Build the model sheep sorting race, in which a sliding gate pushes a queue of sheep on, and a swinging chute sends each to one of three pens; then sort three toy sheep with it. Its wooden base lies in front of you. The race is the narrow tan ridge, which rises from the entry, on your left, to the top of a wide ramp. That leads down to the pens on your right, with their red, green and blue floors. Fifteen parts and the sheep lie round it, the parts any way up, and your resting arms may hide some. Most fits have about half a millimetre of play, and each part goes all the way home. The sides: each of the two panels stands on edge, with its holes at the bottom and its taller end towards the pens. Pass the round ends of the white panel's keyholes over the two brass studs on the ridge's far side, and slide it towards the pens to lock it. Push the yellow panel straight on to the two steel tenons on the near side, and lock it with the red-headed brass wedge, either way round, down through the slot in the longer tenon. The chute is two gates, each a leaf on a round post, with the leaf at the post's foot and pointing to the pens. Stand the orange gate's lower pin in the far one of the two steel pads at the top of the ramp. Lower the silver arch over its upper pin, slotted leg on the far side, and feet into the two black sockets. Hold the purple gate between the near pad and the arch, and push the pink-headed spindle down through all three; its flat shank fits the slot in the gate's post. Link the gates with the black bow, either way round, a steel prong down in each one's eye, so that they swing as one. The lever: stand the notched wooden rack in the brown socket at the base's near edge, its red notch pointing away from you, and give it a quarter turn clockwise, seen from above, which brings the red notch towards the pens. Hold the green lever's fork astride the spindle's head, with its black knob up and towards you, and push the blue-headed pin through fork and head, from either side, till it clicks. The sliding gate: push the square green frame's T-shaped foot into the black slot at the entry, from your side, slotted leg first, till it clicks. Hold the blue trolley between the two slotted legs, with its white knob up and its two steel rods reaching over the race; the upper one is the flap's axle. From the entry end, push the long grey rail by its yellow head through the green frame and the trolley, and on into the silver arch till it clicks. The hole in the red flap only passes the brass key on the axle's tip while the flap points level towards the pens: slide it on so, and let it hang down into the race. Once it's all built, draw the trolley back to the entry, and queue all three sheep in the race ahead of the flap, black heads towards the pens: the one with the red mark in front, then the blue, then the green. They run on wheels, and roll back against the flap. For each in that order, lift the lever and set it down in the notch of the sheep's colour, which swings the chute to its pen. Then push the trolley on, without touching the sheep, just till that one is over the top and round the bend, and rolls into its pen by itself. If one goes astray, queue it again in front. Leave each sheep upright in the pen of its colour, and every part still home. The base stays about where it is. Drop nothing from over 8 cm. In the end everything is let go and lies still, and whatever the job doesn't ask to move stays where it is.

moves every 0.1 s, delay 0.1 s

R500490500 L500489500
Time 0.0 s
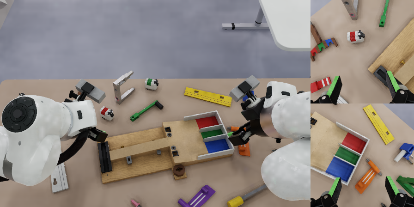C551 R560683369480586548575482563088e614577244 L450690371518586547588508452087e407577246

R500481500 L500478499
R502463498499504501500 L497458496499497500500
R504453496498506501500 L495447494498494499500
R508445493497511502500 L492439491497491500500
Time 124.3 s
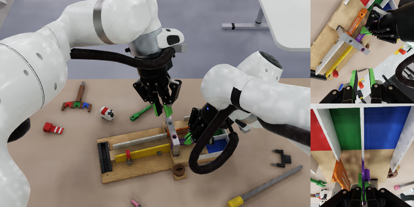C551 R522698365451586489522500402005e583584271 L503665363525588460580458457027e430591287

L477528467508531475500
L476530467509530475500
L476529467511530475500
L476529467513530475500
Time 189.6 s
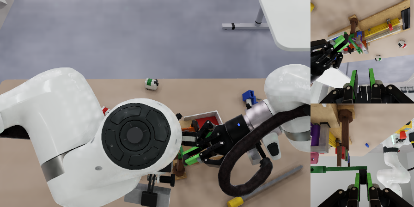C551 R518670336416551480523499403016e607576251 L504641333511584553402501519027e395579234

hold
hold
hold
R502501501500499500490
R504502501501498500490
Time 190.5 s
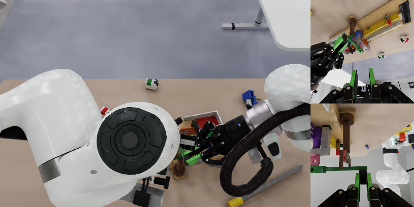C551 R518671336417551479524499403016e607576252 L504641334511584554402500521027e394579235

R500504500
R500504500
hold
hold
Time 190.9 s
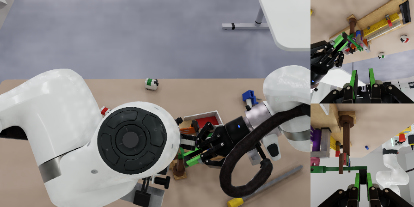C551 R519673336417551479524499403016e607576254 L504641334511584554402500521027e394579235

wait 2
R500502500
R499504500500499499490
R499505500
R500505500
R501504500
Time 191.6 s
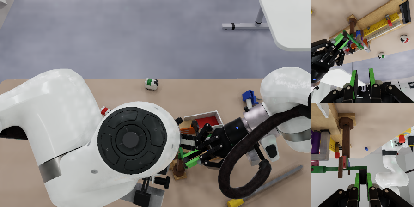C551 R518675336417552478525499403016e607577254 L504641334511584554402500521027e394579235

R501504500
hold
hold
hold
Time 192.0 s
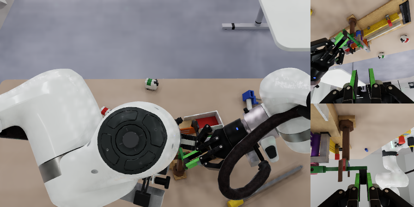C551 R518676336417552478525499403016e606577255 L504641334511584554402500521027e395579235

hold
L497503499499492499500
L495506498498484498500
L486518495497472497500
L477528492496462495500
L469538489496458495500
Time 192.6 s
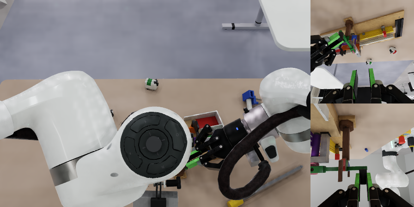C551 R518676336417552478525499403016e606577255 L497648332495586551402506480027e398579234

L467541486496458495500
L465544486495457494504
L465545485495457494500
L464546485495457494505
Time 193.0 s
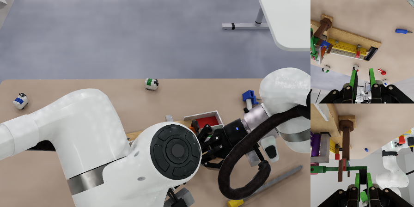C551 R518676336417552478525499403016e606577255 L482666326474590534436510424031e404578234

L464546484495457494500
L466545485495457494500
L467543486495457494500
L471539488495459493500
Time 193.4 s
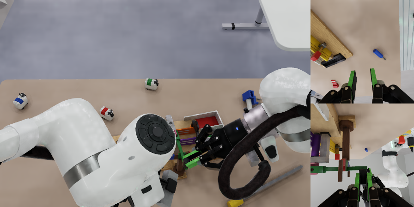C551 R518676336417552478525499403016e606577255 L467685320468594507498506400032e407578236

L475534489496461493500
L485521493497470495500
L494512496498480497500
L500503499499490498500
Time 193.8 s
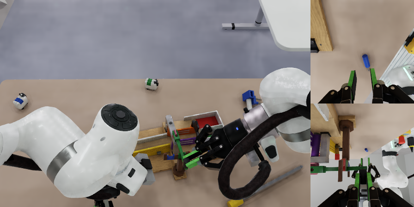C551 R518676336417552478525499403016e606577255 L459695316475596489542501409032e408578238

hold
hold
hold
hold
hold
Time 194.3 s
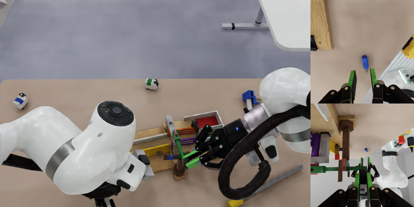C551 R518676336417552478525499403016e606577255 L459695316476596488545500411032e408578239

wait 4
L500505498
L499510497501499500500
L498516496502498500500
L497519496
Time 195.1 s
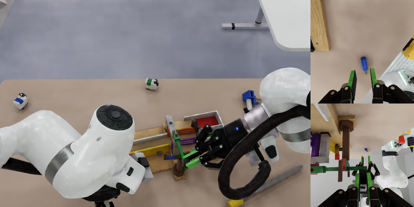C551 R518676336417552478525499403016e606577255 L459699315477597489546501411032e408578239

L497519497
L496519499
L497514501
L498510500
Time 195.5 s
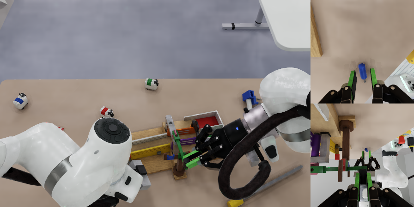C551 R518676336417552478525499403016e606577255 L457706314477597489546501411032e409578240

L499505501
L499504501
L500503501500499501468
L500502501500499501468
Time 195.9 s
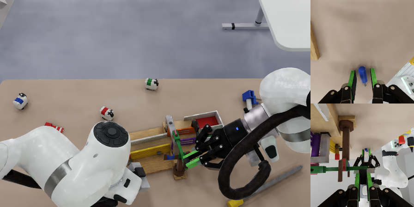C551 R518676336417552478525499403016e606577255 L457707314477597489547501412029e410578241

L500501501500500500471
L500500501501500500481
L500500501500500500487
L500500500500500500487
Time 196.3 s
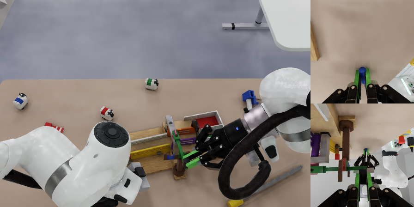C551 R518676336417552478525499403016e606577255 L457708314477597489547501412013e410578241

L500500500500500501487
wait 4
L500493501
L500486500
L500474500
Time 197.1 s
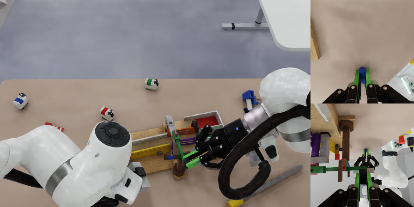C551 R518676336417552478525499403016e606577255 L457705314476597489547502412013e409578240

L500467499
L500479498
L500494498
L500505498
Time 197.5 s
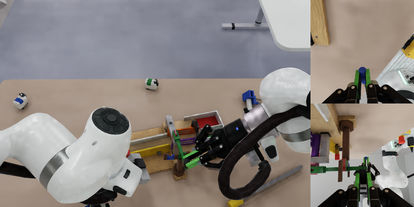C551 R518676336417552478525499403016e606577255 L457697314476596489547502412013e407578235

L501501500
hold
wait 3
L501499501501494499490
L502499502503488499490
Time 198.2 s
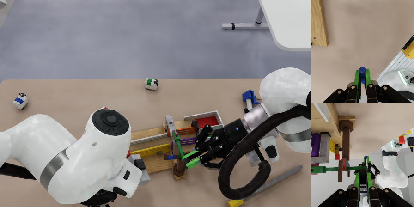C551 R518676336417552478525499403016e606577255 L457697314477597489550502413013e407578236

L506495507505480498490
L510493510507473497490
L513489515507470497490
L514489516506469497490
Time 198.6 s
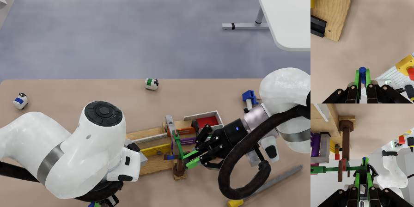C551 R518676336417552478525499403016e606577255 L461694318485598490578506438013e408578235

L517487518505468496490
L518488519505467496490
L518488520504467497490
L519488520503468497490
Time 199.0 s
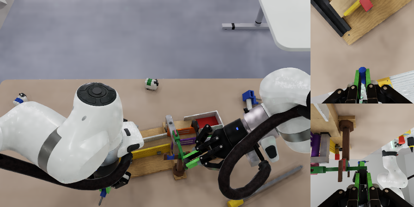C551 R518676336417552478525499403016e606577255 L467689325494600492597504478013e410578236

L519488521502468496490
L519487521502468496490
L519488521501467496490
L520488521500467496490
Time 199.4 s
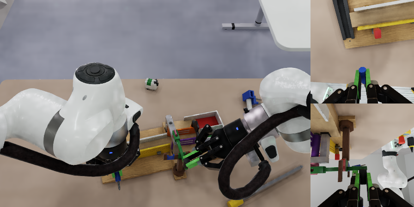C551 R518676336417552478525499403016e606577255 L475682334504600495594498533013e413578241

L520489522500468496490
L520489522500468496490
L520490520499467496490
L519491520498467495490
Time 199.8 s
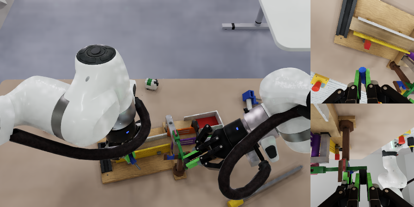C551 R518676336417552478525499403016e606577255 L482678342511599498571493570013e415578245

L519492520497468495490
L519493520497468495490
L519495519496468495490
L518496518496468495490
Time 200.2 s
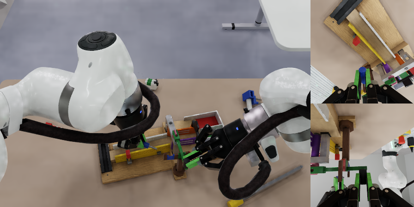C551 R518676336417552478525499403016e606577255 L490674350519598501529493596013e417578251

L515501516496468495490
L515505514496468494490
L511515508497479496490
L507521504498489498490
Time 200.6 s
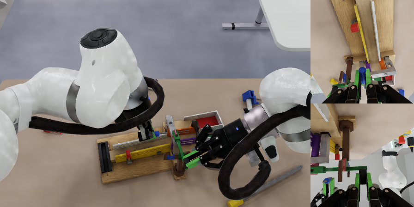C551 R518676336417552478525499403016e606577255 L497676356526597505481500598013e418578256

L504518503499495499490
L503512503
L501505501
L501503501
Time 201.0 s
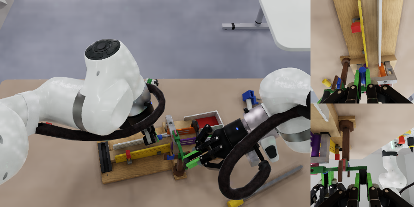C551 R518676336417552478525499403016e606577255 L498681356526596505477501597013e419579258

hold
hold
hold
hold
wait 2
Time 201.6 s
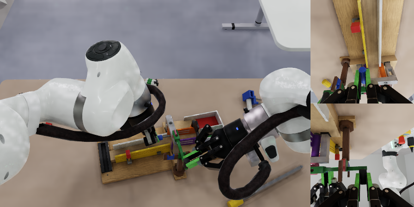C551 R518676336417552478525499403016e606577255 L498681357526596506477501597013e419579259

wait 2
L501500501
L503499502501501500490
L505499503
L505500502
L504500501
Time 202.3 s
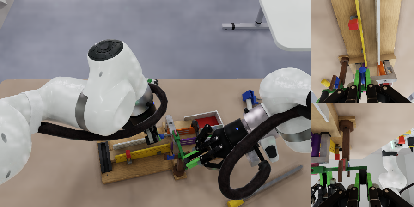C551 R518676336417552478525499403016e606577255 L499681357526596506478500597013e419579260

L504500501
L504500500
L504500501
L503500501
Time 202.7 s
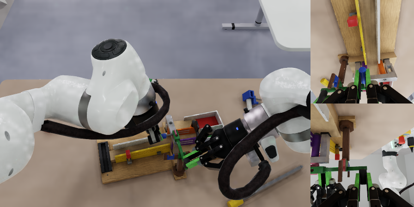C551 R518676336417552478525499403016e606577255 L501681358526596506478500597013e420579261

hold
hold
hold
hold
R499500500500500500514
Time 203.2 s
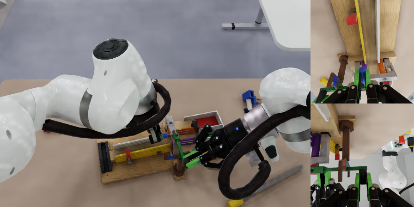C551 R518676336417552478525499403016e606577255 L501681358526596506478500597013e420579261

R499500500500500500509 L501500500
R499500500500500500509 L503500500
R498496500 L504500500
R498493500 L504501501
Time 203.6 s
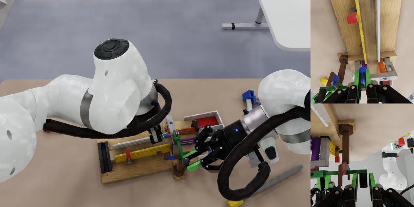C551 R519677336418553478525499403024e606577256 L502681358526596506478500597013e420579262

R499495499 L505500501
R500497499 L504500501
R500498499 L502500500
R499498499
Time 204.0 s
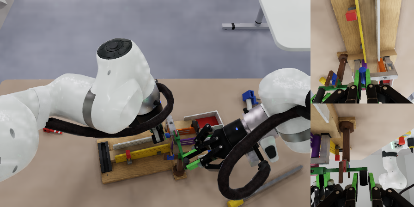C551 R518676336418552478525499403025e606577255 L503681358526596506478500597013e420580263

R500499500
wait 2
L502500500
L503500501
L503500501
L503500501
